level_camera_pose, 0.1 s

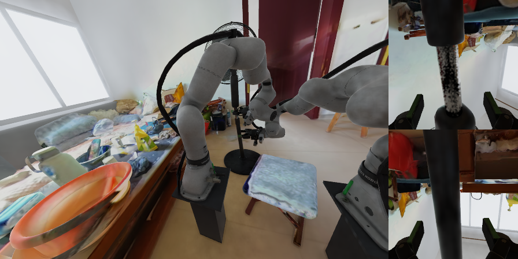R 318 552 1015, -86 8 49, -50 1 -87, 90. L 306 317 1022, -39 3 92, -92 1 -39, 90. Camera 883, -8 39 92, 98 20 0
R580638504414508549450501413090 L577579505461503592408501461090

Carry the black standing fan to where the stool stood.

R578637503412509547453500412091 L576578505460503592408500460091
